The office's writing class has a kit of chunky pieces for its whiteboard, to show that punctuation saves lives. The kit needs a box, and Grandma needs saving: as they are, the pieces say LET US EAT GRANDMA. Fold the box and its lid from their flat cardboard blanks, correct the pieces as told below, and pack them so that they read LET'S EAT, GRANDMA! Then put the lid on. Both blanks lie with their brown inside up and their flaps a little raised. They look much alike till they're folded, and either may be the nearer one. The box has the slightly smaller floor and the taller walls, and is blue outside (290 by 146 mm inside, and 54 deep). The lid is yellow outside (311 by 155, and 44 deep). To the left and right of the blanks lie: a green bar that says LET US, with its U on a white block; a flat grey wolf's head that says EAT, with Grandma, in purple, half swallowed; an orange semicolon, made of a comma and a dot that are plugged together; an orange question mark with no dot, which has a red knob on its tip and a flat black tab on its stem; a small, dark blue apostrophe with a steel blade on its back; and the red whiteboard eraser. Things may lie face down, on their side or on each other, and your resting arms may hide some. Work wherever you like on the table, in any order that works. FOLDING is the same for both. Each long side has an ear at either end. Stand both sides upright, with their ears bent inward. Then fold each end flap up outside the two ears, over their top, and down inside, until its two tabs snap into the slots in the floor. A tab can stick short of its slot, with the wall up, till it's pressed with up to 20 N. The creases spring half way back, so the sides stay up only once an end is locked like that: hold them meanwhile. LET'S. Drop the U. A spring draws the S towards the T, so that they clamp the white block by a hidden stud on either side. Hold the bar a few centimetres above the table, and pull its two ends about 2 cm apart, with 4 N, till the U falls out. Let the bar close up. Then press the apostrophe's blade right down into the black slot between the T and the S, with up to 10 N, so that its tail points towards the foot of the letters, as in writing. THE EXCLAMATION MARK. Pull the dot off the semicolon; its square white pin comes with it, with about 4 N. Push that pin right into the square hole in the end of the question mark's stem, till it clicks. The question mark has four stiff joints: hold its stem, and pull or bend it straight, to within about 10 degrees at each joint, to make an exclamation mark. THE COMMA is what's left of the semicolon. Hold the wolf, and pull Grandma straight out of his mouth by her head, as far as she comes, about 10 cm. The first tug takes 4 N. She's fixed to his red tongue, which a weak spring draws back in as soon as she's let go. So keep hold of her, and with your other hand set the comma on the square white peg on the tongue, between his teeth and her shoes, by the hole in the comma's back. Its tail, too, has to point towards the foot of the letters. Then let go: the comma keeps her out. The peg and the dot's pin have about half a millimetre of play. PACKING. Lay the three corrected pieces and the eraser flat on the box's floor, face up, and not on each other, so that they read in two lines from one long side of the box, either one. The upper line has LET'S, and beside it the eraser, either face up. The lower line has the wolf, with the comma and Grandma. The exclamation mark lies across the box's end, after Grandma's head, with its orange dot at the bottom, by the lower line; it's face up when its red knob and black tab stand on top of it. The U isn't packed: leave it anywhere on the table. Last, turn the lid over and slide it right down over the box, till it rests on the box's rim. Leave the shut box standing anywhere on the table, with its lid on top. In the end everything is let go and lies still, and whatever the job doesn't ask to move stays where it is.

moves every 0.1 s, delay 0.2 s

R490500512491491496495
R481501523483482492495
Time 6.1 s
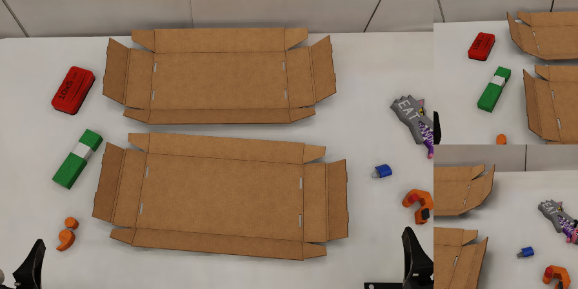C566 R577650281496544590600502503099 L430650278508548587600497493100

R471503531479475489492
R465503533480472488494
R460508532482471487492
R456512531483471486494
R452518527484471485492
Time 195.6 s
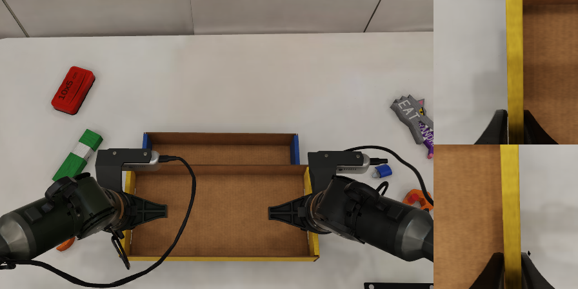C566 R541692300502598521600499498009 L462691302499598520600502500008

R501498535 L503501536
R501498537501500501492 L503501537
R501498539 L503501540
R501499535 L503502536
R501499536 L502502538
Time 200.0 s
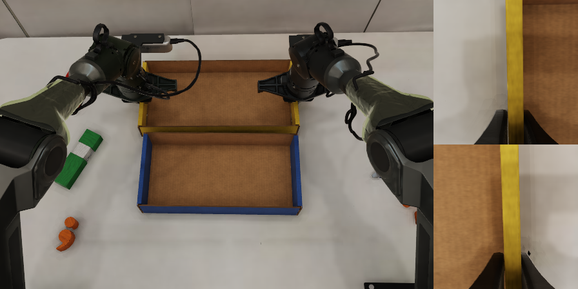C566 R541710365501598521600499498009 L462709366499598519600501500008

R502502499 L502503502
R502502499 L502503502
R502502499 L502502502
R503502499 L502502502
R503502499 L502502502
R502502499 L502502502
R501501499 L502503501
L502502501
L502502500
L502502500
R501501498 L502502500
L502502500
L502502500
L502501500
L502501500
hold
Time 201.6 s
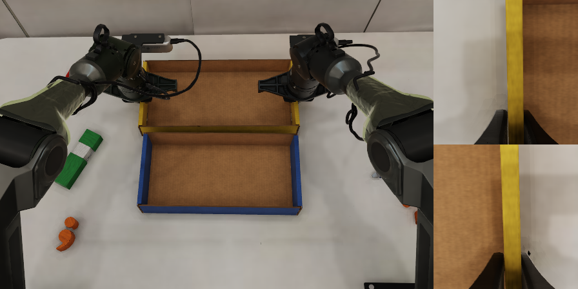C566 R541710365501598521600499498009 L462710367499598520600501500008

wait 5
R500501500500500500522 L501500500500501500523
R500500500500500500522 L501500500500500500523
R499500501500500500516 L499500499500500500516
R498496504 L496500499
R498479500 L495485494
R498463495 L494471488
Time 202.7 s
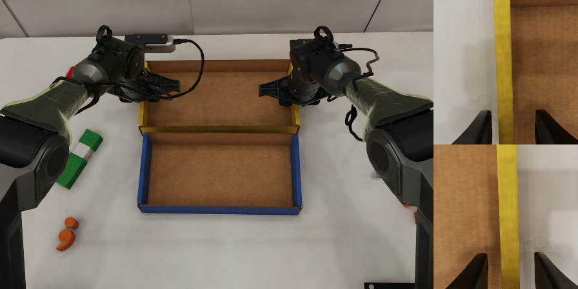C566 R542712364502598519600498498029 L463709367500598521600501499029

R498450492503500501500 L494458483
R497444491504500502500 L494452481
R495458495503500502500 L495467485
R495475498 L494483489497499501500
R495486501 L494496493497499501500
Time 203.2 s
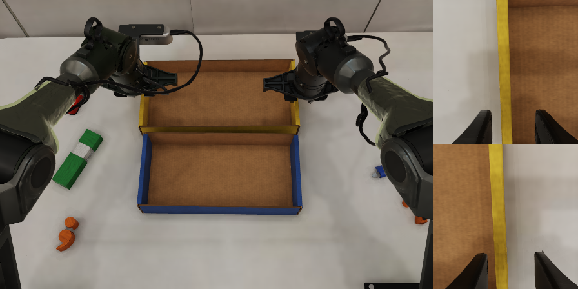C566 R543699360503598520600498497029 L463696364500597523600500499029

R495488504503499501500 L495498494497499501500
R495488505503499501500 L495498495
R494488505503499502500 L495498496
R494488505503499502500 L495498496
R494488505503499502500 L495498496
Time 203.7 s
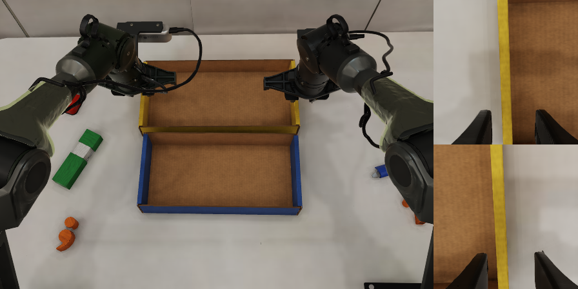C566 R543699359503598518600498497029 L463695363500598522600501499029

R495488505503499502500 L495498496
R495488505503499502500 L495498497
R495488505503499501500 L495498497
R495488506504499501500 L495498496
R495488506504499501500 L495497496
R495488506503500502500 L495498497
R496488506503500502500 L495498496
R496488506504500502500 L495498496
R493490491501500502506 L498499482496499500506
R490491476498500502506 L501501468493499500506
R488491473498500502500 L502501464493499500500
R487491470498500503505 L502501461492499500506
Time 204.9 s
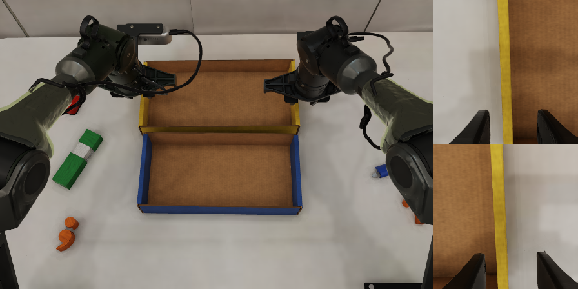C566 R543699355503599516600497498035 L463696359499598519600501498034

R489493466497501503505 L502501458492499500505
R490493471497501503500 L500501463493499500500
R491493470497501503506 L499501461492499500506
R491493467497501503506 L498501459492499500506
R492493470498501502500 L498501462493499500500
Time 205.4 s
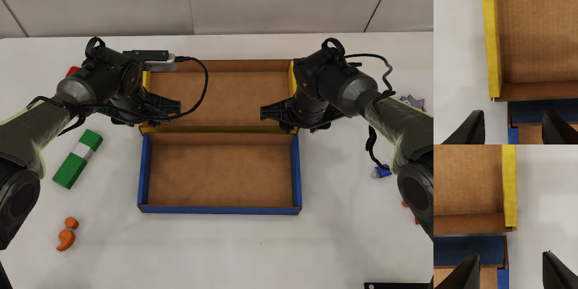C566 R541700338503600506600497498043 L465697342499600510600501497043

R493496470497501502505 L497504462492499500506
R495498473497501502505 L496506464492499500506
R495498479498501502500 L496505471493498500500
R494503487 L497508479496498500500
R494506494502501502500 L497511485
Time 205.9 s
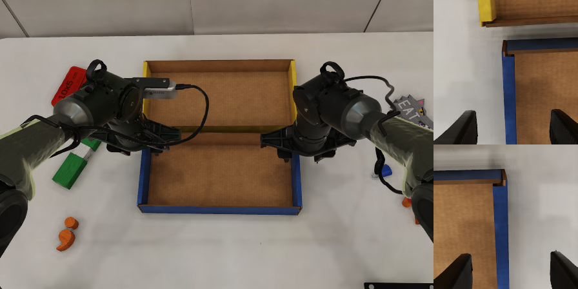C566 R541701325504600498600496498049 L465700330499600501600501496050

R493507498503501503500 L497513488
R492506503504501503500 L498512493
R492506506504501503500 L498510496
R493506507503501502500 L498509497
R493506507503500502500 L497511496
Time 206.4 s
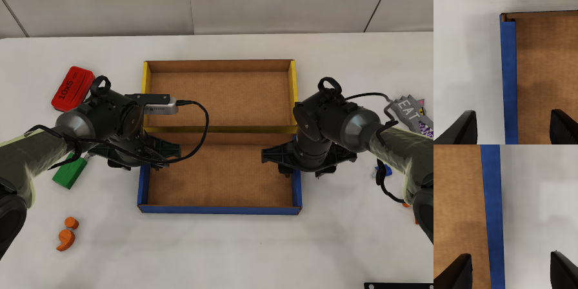C566 R541705321503600497600496497049 L466704326499600502600501497050

R494506506503500502500 L496511496497499501500
R494505506503500502500 L496512496497499501500
R494504507503500502500 L496510496497499501500
R494501507503500502500 L496507496
R494498507503500502500 L496504496
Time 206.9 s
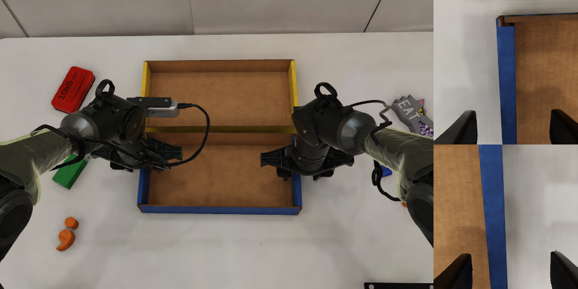C566 R541709321503600497600497497049 L466707326499600501600501497050

R494497507503500502500 L496503496
R494497507503500502500 L496502496
R494497507503500502500 L496502496
R494497507503500502500 L496502496
R494497507503500502500 L496502496
R494496507503500502500 L496502496
R495496507 L496502496
R494496507 L496501497
R495496507 L498501498
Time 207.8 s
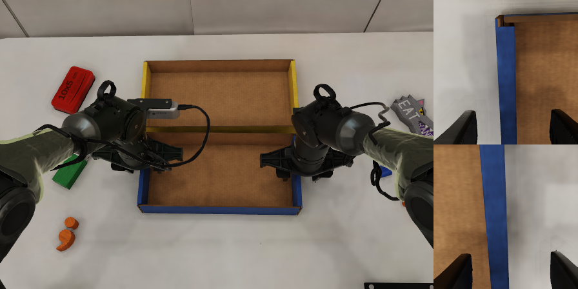C566 R540710321503600498600497497049 L466708326499600501600501497050

R495496507 L498501499
R494496507 L498500499
R494496507 L498500499
R495496507 L498500499
R494496507
R494496507
R494496507
R494496507
R495496507
R495497507
R495497506
R496497505
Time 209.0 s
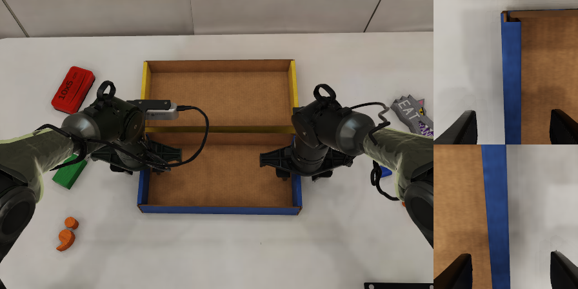C566 R540710321502600498600498497049 L465709326499600500600501497050

R496497505
R496497505
R496497505
R496497505
R496497505
R497497504501500501460 L500500500500500500460
R497497504501500500460 L500500500500500500460
R498498502501500500465 L500500500500500500465
R499499501500500500485 L500500500500500500484
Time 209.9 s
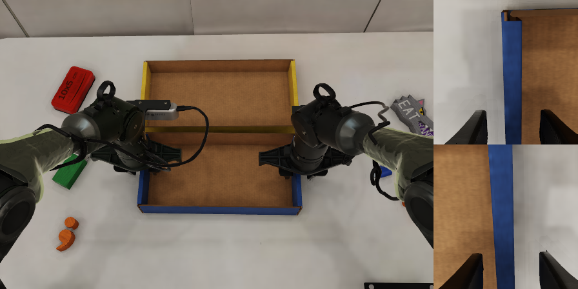C566 R539709323502600500600498497012 L465709326499600500600501498012

R500499501500500500493 L500500500500500500493
R501499500500500500493 L501500500500500500493
R501499501500500500493 L501500500500500500493
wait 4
L500499500
R500498500 L500498500
R499498496 L499497495
R499497492 L499497491
R500498480 L499497479
R501498469 L500498469
R501499460 L500499461
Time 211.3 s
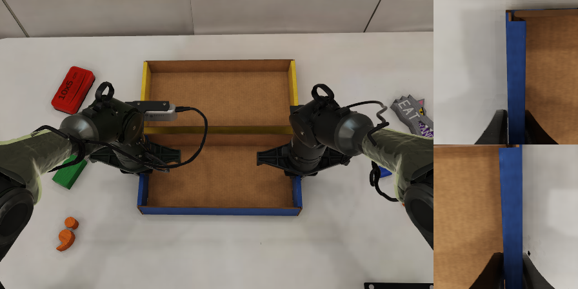C566 R539708319501600499600499497008 L465708322499600499600501498008

R501500457 L500499458
R501500467 L500499468
R501500468 L501499468
R501500465 L501499465
R502500470 L501499470
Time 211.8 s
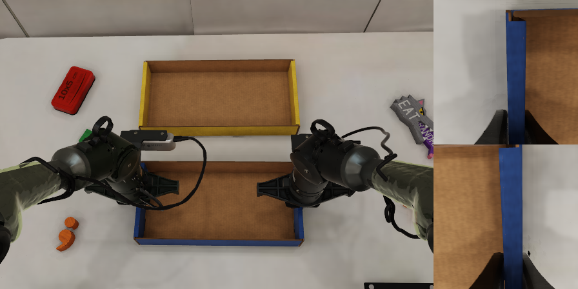C566 R538708305501600499600499497008 L464708308499600498600501498008

R502501469 L501499469
R501501470 L501499470
R502501471 L501499470
R502500481 L501499481
R502500485501500500493 L501499485
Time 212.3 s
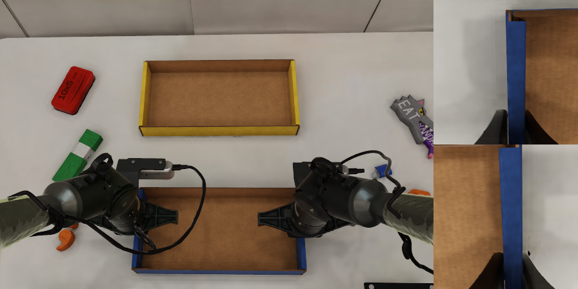C566 R538708291502600499600498497008 L464708294498600499600501498008

R501501486 L501499486
R502501485 L500500485
R502501487 L500500487
R502501489 L501500490501500499493
R502501491 L501500492
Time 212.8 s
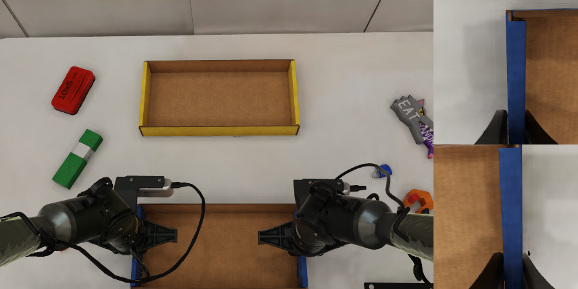C566 R538708285502600499600498497008 L464708287499600499600501499008

R502501492 L500500492
R502502492 L500501492
R502503492 L500501491
R503502495 L501501494
R503501498 L501500497
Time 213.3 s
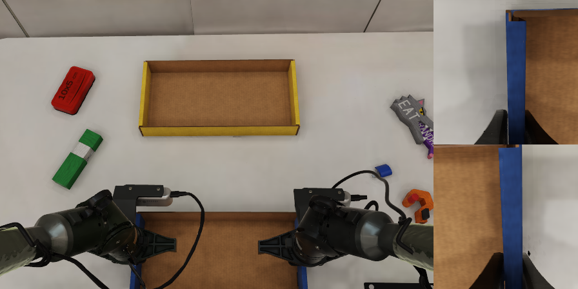C566 R538708281502600499600498497008 L464708284499600499600501499008

R503501499
R503501500
R503501500
R503501500
R503501499
R502500500
R502500500
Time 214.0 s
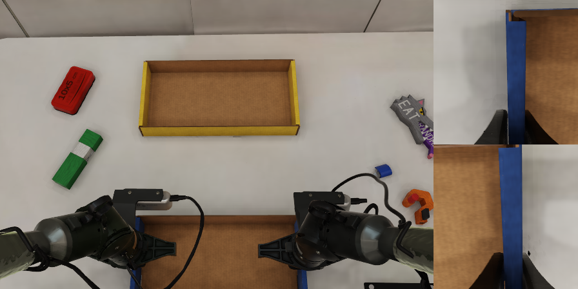C566 R538709281502600500600498498008 L464708283499600499600501499008

R502500500
R502500500
R502500500
hold
hold
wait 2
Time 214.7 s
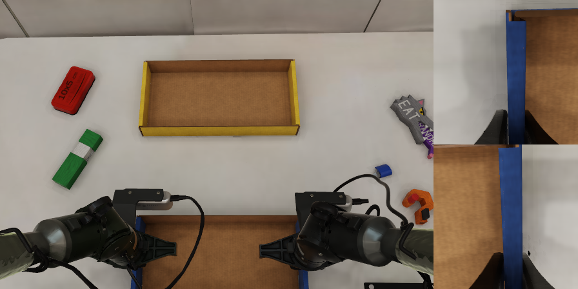C566 R538708281502600500600498497008 L464708283500600500600500499008

R500501500499500500523 L500500500500500500523
R500501500499500500523 L500500500500500500523
R500501499499500500516 L499500500500500500516
hold
R500485499 L499484500
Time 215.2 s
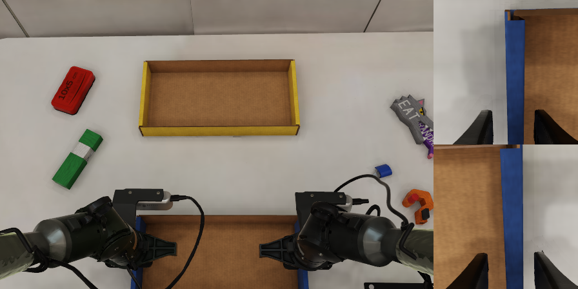C566 R538709281502600501600498497030 L464708283499600500600501499029

R500470499 L500469500
R501459498 L500458500
R501455497 L501454501
R501469496498499499500 L500469501
R501484496498498499500 L499484501
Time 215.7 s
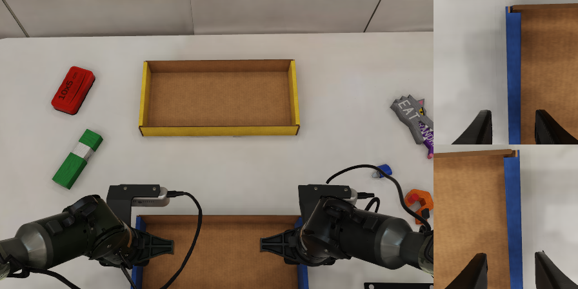C566 R538698283500600502600500495030 L464697283500600500600500499029

R500494496498498499500 L500494502
R499497496498498499500 L501497503
R499497497498498499500 L502497504
R499497497 L502497504
R498497497 L502497504
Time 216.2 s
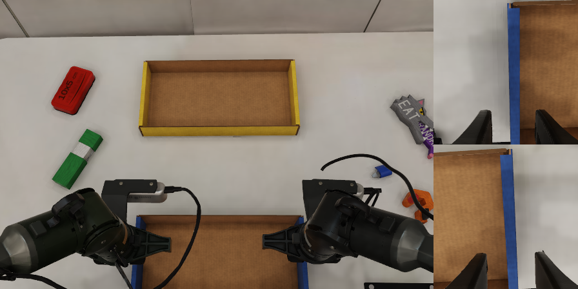C566 R538694282501600502600499495030 L464694282499600499600501499029

R498498497 L502497503
R498498498 L502497503
R499498498 L501498503
R499498498 L501498502
R498498498 L501498502
